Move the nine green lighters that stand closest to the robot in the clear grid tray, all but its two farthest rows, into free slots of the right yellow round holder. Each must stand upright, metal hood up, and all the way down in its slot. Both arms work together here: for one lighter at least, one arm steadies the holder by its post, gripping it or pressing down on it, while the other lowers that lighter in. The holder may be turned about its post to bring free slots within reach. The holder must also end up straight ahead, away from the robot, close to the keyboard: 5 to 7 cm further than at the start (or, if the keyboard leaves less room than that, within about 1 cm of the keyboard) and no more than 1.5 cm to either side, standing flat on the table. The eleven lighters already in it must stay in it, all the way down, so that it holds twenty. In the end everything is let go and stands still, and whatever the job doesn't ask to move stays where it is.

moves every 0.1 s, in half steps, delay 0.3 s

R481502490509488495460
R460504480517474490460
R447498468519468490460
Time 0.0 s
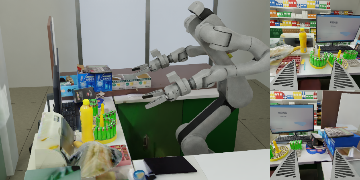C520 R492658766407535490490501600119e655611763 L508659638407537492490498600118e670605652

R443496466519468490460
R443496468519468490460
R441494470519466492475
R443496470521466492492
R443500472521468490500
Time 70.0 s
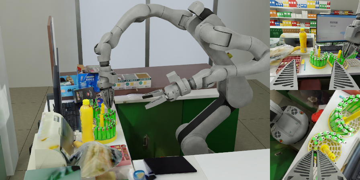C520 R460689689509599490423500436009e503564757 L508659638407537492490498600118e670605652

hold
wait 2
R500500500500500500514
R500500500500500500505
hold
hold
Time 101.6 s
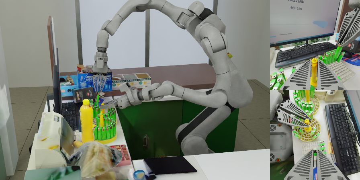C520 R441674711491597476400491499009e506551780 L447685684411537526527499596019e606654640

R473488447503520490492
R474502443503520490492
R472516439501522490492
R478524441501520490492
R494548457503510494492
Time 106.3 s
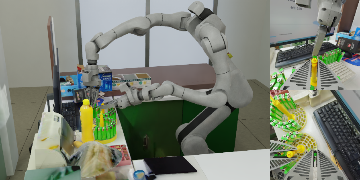C520 R434688688497598479404503527009e504583747 L447685684411537526527499596019e606654640

R500500500
hold
hold
hold
hold
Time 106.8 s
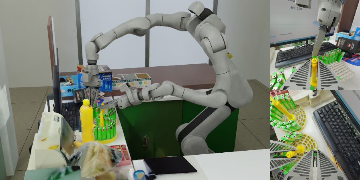C520 R433688688497598479404503527009e504584747 L447685684411537526527499596019e606654640

R502490500
R502478500
R500468500
R500466498
R500482498
R498498498
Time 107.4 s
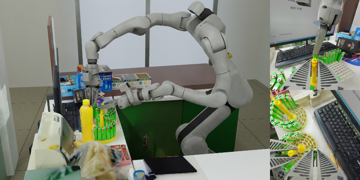C520 R434687688497598480404503527009e504582747 L447685684411537526527499596019e606654640

R498506496
R500510496
R502512496
R500508496
R498502496
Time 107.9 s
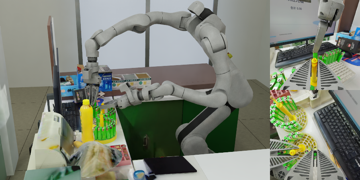C520 R434684688497598479404503527009e504579748 L447685684411537526527499596019e606654640

R498500496
hold
hold
hold
hold
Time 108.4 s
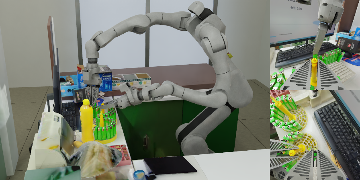C520 R434685688497598479404503527009e504581748 L447685684411537526527499596019e606654640

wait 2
R498500498
R498502498
R500506500
R500506502
R500506500
R500506500
R500506500
R500504502
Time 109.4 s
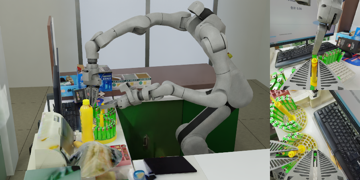C520 R434686687497598479404503527009e504582747 L447685684411537526527499596019e606654640

R500504502
R500504502
R498506502
R498504502
R500504502
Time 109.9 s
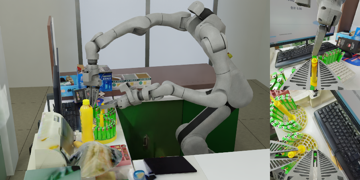C520 R434687687497598479404503527009e504583747 L447685684411537526527499596019e606654640

R500504500
R498504500
R498504500
R498506502
R498508502
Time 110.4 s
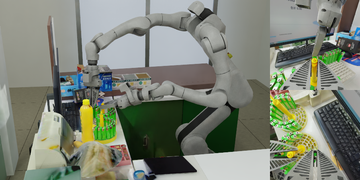C520 R434688687497598479404503527009e504583747 L447685684411537526527499596019e606654640

R500510500
R500510500
R500510502
R498506502
R498504502e502514500
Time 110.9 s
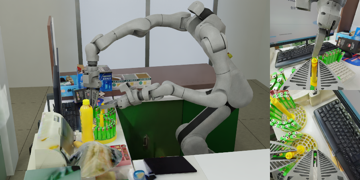C520 R434690687497598479404503527009e505585746 L447685684411537526527499596019e606654640

hold
R502502504
hold
hold
hold
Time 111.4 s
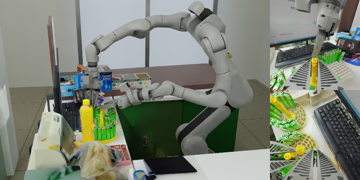C520 R434691687497598479404503527009e505587746 L447685684411537526527499596019e606654640

R500500502500502500514
R500500502500502500505
hold
R498496496
R498498498
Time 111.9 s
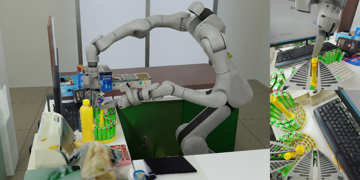C520 R434691688497598479404503527012e505587746 L447685684411537526527499596019e606654640

hold
hold
R500488500
R498476500
R498464522500490504505
R503460545499480508505
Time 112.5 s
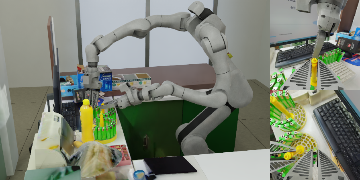C520 R434691687497598479404503528013e505586748 L447685684411537526527499596019e606654640

R497464564499476510500
R496474572499478510500
R496484572499478510500
R499488570499478510500
R498494572499476512500
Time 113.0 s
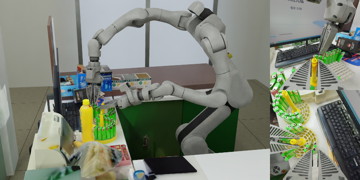C520 R435685697496598479401499515017e502572761 L447685684411537526527499596019e606654640

R501498568499478510500
R502502557499482508500
R499504544499486508500
R500504534499488506500
R501504528500490504500
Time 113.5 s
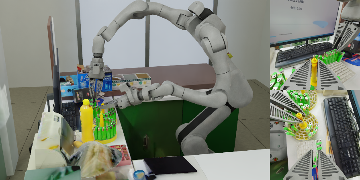C520 R436684713492597478400491497017e503562778 L447685684411537526527499596019e606654640

R500504520498492504500
R498506516498494504500
R499508514
R499508510500496502500
R501508510
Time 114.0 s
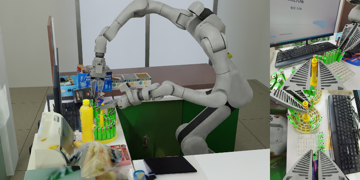C520 R436685722490597477402486487017e506560787 L447685684411537526527499596019e606654640

R501510510
R501510510500496500500
R501510510
R503508506
R504506504
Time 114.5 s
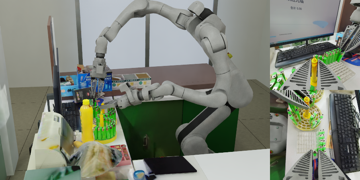C520 R436687724489596476402485485017e506561789 L447685684411537526527499596019e606654640

R502506502
R502506502
R504504502
R504502502
hold
hold
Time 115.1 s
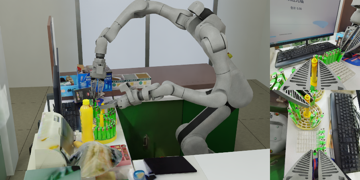C520 R436688725489596476402485484017e506561789 L447685684411537526527499596019e606654640

hold
R498510500
R496520500500500502500
R498524500
R498520500
R496514498
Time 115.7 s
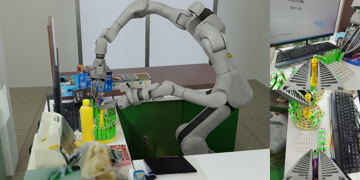C520 R436689725489596476402485484017e506562789 L447685684411537526527499596019e606654640

R496508498
R498502498500500500484
R496500498500500502484
R498500498500500500492
R498500498500500500492
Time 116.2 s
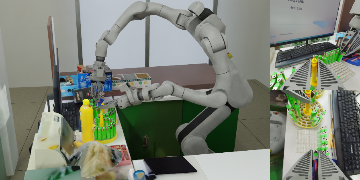C520 R436692725489596476403485484013e506564789 L447685684411537526527499596019e606654640

R500500498500500500492
R502492500
R502482500
R513460493
R521442490
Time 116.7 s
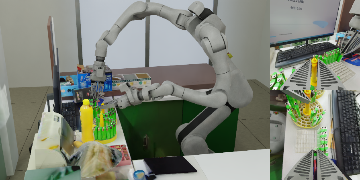C520 R436692725489596476403485483009e506564788 L447685684411537526527499596019e606654640

R524424466
R522414446500504498492
R511428435501508492492
R500450438503512488492
R494462439503516486492
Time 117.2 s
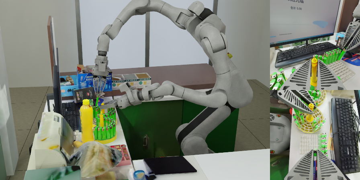C520 R440681720490596476402485484009e507556788 L447685684411537526527499596019e606654640

R500482464503510490492
R498490460503506494492
R500486444501506492492
R500482428501506492492
R501492456500504496492
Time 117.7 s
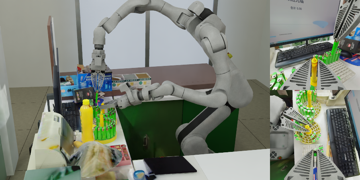C520 R440670706495597478401493492009e505554776 L447685684411537526527499596019e606654640

R501504454
R496508441
R498510423
R493532437
R489550453
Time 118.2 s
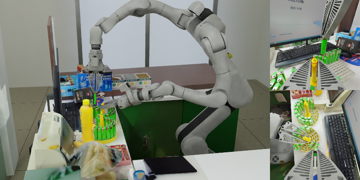C520 R439667693497598478400496495009e503559764 L447685684411537526527499596019e606654640

R491554467
R500534480
R500528496
R495528506
R495532508
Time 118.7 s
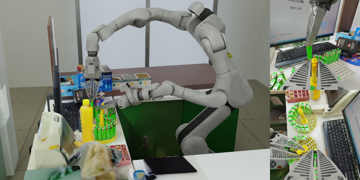C520 R436675681498598478400497496009e503572750 L447685684411537526527499596019e606654640

R497528506
R500518504
R502514502
R502512502
R500514502e503520494
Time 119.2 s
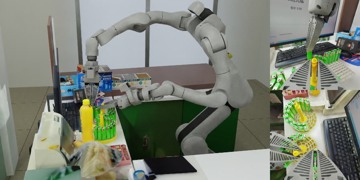C520 R435681681498598478400497496009e504578748 L447685684411537526527499596019e606654640

R498514500e503522492
R504516504
R504514504
R500508502
R500504502
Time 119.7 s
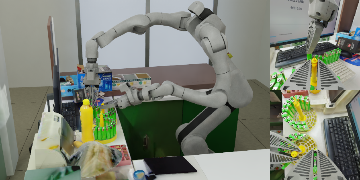C520 R435684681498597478400497495009e504582748 L447685684411537526527499596019e606654640

hold
hold
R496498502
R496498500
R500498500
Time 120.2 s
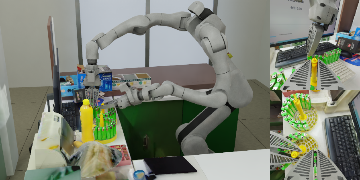C520 R436686682499598478400497495009e504583748 L447685684411537526527499596019e606654640

R504502500
hold
hold
hold
hold
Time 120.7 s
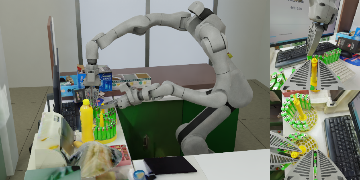C520 R435685681498598478400497495009e504583748 L447685684411537526527499596019e606654640

R498500502
R498500504
R500504502
R500506502e503512494
R502508500
R504510500
R504510498
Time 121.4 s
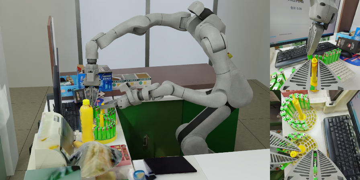C520 R434685682498598478400497495009e504583748 L447685684411537526527499596019e606654640

R502508496
R500506496
R500506496
R504506496
R504506496
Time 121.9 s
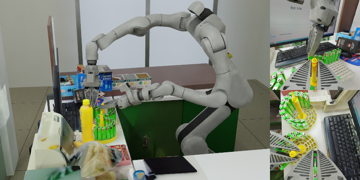C520 R434687682498598478400497496009e504585747 L447685684411537526527499596019e606654640

R502504496
R500504496
R500506496
R500506496
R502508496
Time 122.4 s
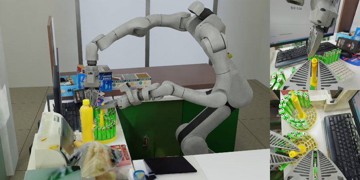C520 R435688682498598478400497496009e504585747 L447685684411537526527499596019e606654640

R500500500
hold
hold
hold
hold
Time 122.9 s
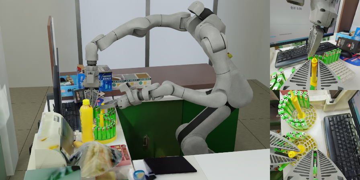C520 R434688682498598478400497496009e505586747 L447685684411537526527499596019e606654640

R500490498
R500478500
R500470496
R503470494
R503484492
R498498496
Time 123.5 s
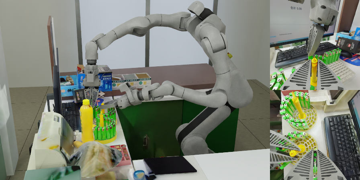C520 R434686683498598478400497495009e504585747 L447685684411537526527499596019e606654640

R498508496
R500512496
R503512494
R500508496
R500504496
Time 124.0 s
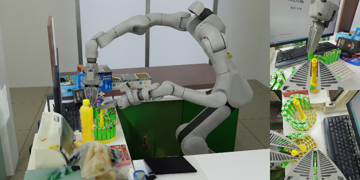C520 R435684682498598478400497495009e504583748 L447685684411537526527499596019e606654640

R498502496
hold
hold
hold
hold
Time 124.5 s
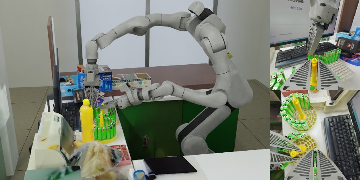C520 R435685682498598478400497496009e504584748 L447685684411537526527499596019e606654640

hold
R502502498
R500502498
R500504498
R500506500
R500506500
R498506500
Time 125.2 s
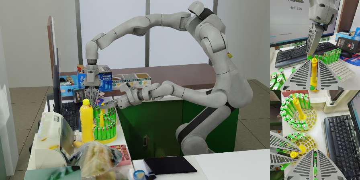C520 R435686682498598478400497495009e504584747 L447685684411537526527499596019e606654640

R496504500
R498504500
R500504502
R500504502
R498506502e503512494
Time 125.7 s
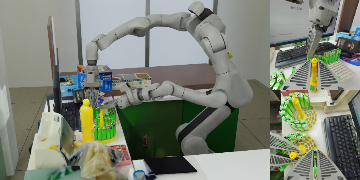C520 R435687681498598478400497495009e505585747 L447685684411537526527499596019e606654640

R498506502e505514492
R502506504
R501506506
R502506504
R502508504
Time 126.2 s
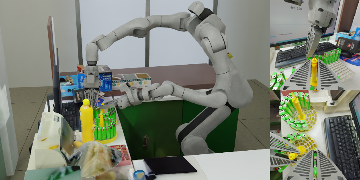C520 R435687681498597478400497494009e505587746 L447685684411537526527499596019e606654640

R500506502
R500508502
R500510500
R500512500
R500512500
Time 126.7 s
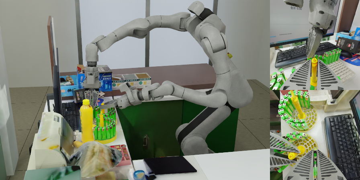C520 R435689681498598478400497495009e505588746 L447685684411537526527499596019e606654640

R500508500
hold
hold
hold
R498500500500500500514
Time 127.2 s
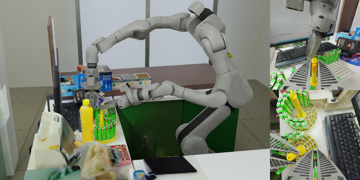C520 R435691681498598478400497496009e506590745 L447685684411537526527499596019e606654640

R496500500500500500505
R494500499
R494498499
R496488498
R498478500e501492494
R499454506500500500517e481450528
